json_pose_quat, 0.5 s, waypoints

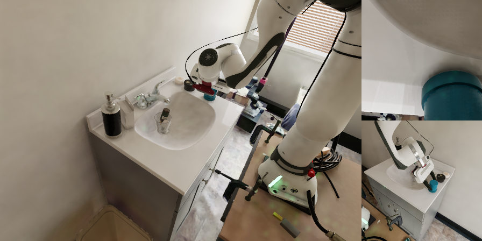R 430 -252 98, 6 -64 -77, 100 8 0, 79. Camera 177 622 642, 31 -68 -66, -85 -51 13
{"arm": {"position": [0.430, -0.252, 0.098], "rotation": [0.252, 0.636, 0.692, -0.230], "gripper": 0.079}}

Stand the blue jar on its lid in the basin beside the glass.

{"arm": {"position": [0.431, -0.252, 0.098], "rotation": [0.252, 0.637, 0.692, -0.230], "gripper": 0.038}}
